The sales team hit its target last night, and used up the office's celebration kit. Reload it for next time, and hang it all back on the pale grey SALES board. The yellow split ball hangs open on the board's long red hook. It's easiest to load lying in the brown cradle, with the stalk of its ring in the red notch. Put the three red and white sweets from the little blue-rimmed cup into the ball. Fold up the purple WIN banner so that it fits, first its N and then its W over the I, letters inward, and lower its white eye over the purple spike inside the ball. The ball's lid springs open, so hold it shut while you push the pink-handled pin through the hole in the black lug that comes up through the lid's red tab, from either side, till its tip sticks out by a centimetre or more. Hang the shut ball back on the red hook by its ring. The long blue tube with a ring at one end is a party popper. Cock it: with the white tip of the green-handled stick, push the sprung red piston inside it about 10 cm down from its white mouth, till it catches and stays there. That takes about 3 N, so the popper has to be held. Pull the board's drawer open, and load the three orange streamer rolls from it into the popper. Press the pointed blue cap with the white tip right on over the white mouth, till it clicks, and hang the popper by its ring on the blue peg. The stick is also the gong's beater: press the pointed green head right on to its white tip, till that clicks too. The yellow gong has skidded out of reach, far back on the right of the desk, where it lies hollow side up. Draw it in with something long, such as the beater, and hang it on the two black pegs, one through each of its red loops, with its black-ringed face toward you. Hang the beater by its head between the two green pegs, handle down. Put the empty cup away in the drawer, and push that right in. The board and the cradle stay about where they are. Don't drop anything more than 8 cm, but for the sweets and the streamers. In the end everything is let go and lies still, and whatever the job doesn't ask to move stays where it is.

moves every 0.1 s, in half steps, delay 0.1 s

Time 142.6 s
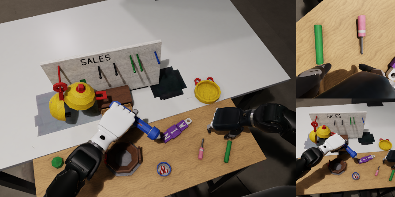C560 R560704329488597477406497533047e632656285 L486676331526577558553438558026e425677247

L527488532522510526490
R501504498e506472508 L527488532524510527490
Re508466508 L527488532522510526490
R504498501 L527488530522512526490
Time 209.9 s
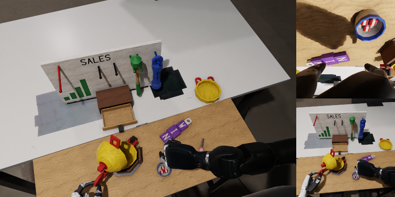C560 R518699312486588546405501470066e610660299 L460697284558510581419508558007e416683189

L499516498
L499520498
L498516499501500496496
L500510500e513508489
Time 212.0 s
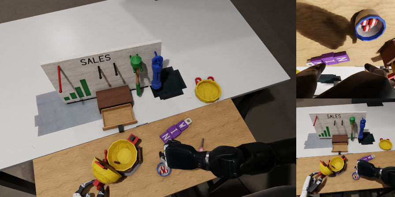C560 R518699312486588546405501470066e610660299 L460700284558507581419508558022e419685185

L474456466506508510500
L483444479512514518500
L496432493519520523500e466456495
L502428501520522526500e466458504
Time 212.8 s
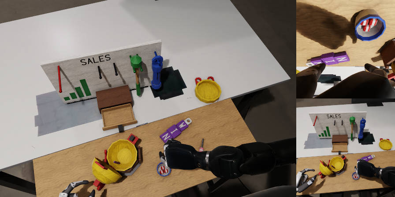C560 R518699312486588546405501470067e610660299 L458680279572509568435477572022e407669183

L501452504523520529500
L501458504522520526500
L501462504522518528500
L501466504523518529500
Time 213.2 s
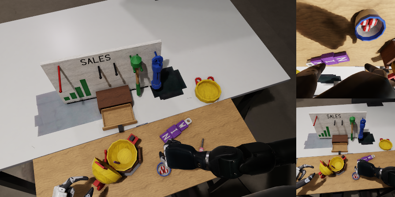C560 R518699312486588546405501470067e610660299 L459671279579513559452455575022e403663186

L501470504523520529500
L499474504523518529500
L499480504523516529500e493490513
L499484504522518528500e495492513
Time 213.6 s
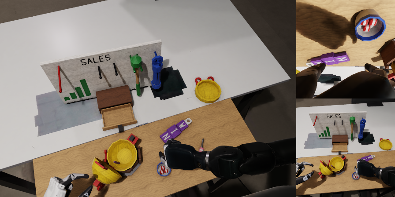C560 R518699312486588546405501470067e610660299 L460666280583521551472436571023e400658189

L497490503522516528500
L497492503523516529500
L497494503522518528500
L497494505521518530500
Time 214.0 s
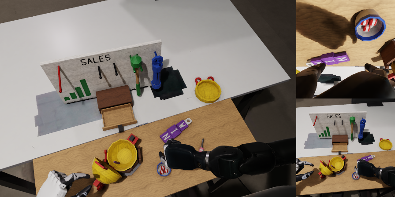C560 R518699312486588546405501470067e610660299 L460665279585529545494422563023e398655193

L495490505522518533500
L494484507524518533500
L496480509525518531500
L500482508525520531500
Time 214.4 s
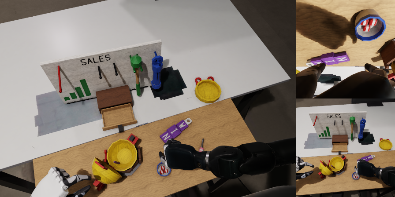C560 R518699312486588546405501470067e610660299 L460666279583540540517416551023e393640206

L498484508525520531500
L497482510525518529500
L498484508523518529500
L498486506523518529500
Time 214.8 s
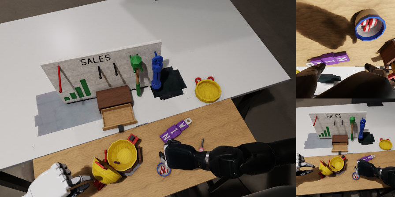C560 R518699312486588546405501470067e610660299 L460665279578551536540415534023e393630213

L498486506523518529500
L498486506524516527500
L499488504524516527500
L499490504523516529500
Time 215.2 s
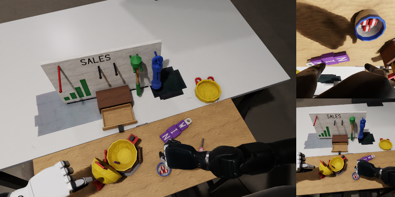C560 R518699312486588546405501470067e610660299 L460665280571561535560421515023e393625217

L499494504523516529500
L499498504523516529500
L497502503522516526500e504472516
L497506503522516526500e506470516
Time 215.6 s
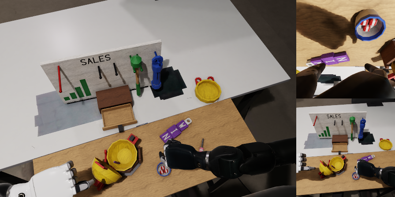C560 R518699312486588546405501470067e610660299 L460665280562569537575434496023e393621219

L498508506523516529500
L502510507526516527500
L500520506524516527500
L501524504522514528500
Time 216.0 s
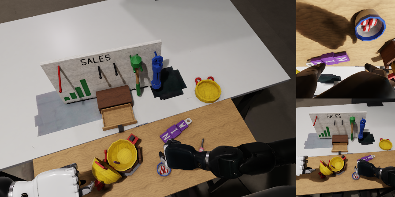C560 R518699312486588546405501470067e610660299 L458669280552574543585453478023e394617221

L501528504522514528500e506482518
L501530502522516526500e507482520
L499538504522516528500
L501536504519512523500
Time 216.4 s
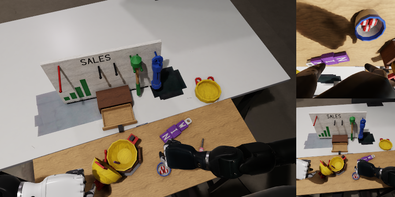C560 R518699312486588546405501470067e610660299 L457676281541577550590476464023e395615223

L504530501512508518500
L502526499509508513500
L502524501508506510500
L502522501504504507500e504492516
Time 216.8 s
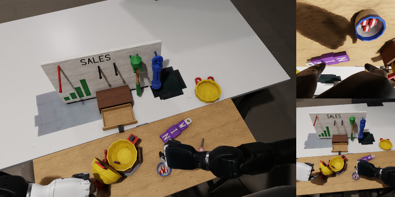C560 R518699312486588546405501470067e610660299 L457682281534576555590491457023e395616225

L502518499504504507500e506490516
L502514501506506510500
L503510503506504508500
L501512502505504505500
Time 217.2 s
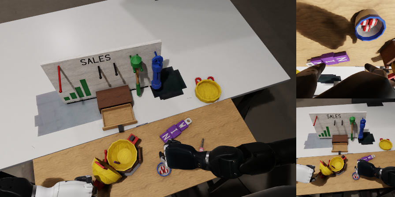C560 R518699312486588546405501470067e610660299 L457686281531577556589497455023e396615227

L502512501505504505500
L502508501
L502502499
hold
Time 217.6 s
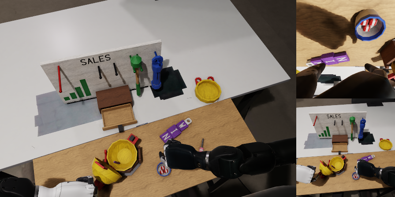C560 R518699312486588546405501470067e610660299 L456687282530576558589501453023e396616228

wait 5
L509506471513500491500
L515514444525502484500
L504516445512498487500
L496530460510496486500
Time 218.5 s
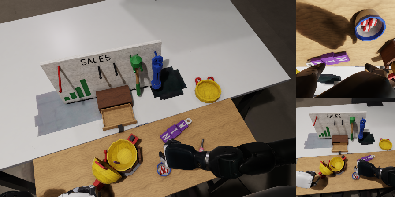C560 R518699312486588546405501470067e610660299 L459688276536567565587501451023e395619223

L497534472525498484500
L489560480523498481500
L481570495519498482500e497608464
L490558499510500486500e500600459
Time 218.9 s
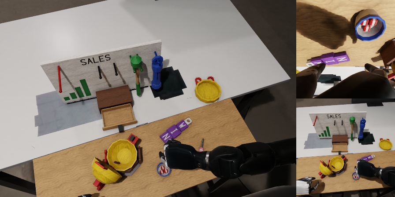C560 R518699312486588546405501470067e610660299 L458693274543549576587501451023e393627218

L490548499505496487500
L489546501504498491500
L492536506504498493500
L496528507503498495500
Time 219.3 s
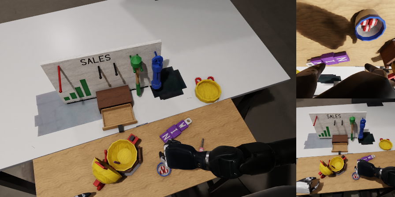C560 R518699312486588546405501470067e610660299 L456701276546540579587499451023e394643213

L497522505503500495500
L497518505
L497518505503500497500
L497514505505500495500e512540487
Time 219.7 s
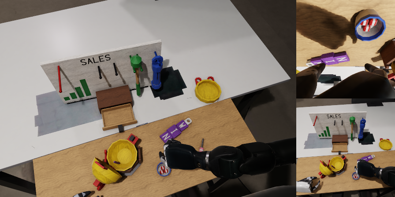C560 R518699312486588546405501470067e610660299 L455705278546537581587498451023e396651211

L497516505503500495500
L497516503
L500508500
Le505514489
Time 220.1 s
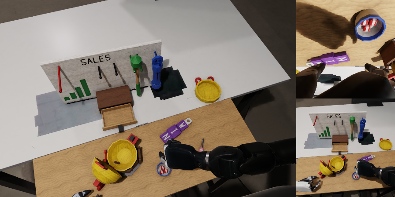C560 R518699312486588546405501470067e610660299 L455707279547534581587497451023e398656210

Le505512489
L501504498
L501504496
hold
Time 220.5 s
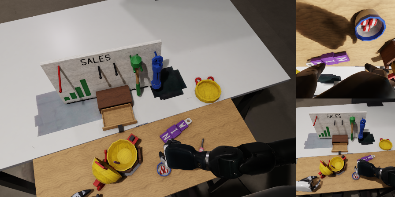C560 R518699312486588546405501470067e610660299 L455707279547534582587497451023e398657209

hold
hold
hold
hold
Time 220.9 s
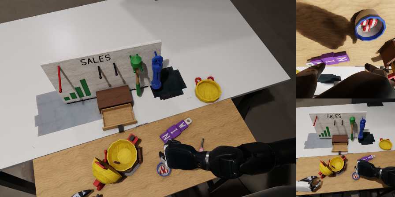C560 R518699312486588546405501470067e610660299 L455707279547534581587497451023e398657209

R488510474
R476520448
R474518448
R474522450495498503505 Le508520484
